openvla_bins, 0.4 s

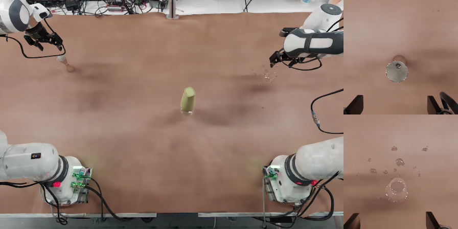R 551 -244 1032, -1 36 93, 100 1 0, 85. L -596 -322 1013, -1 36 93, 100 -1 2, 85. Camera 1043, 0 -34 -94

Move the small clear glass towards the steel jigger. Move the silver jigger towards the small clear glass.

128 132 137 128 128 128 255 127 131 136 128 128 128 255
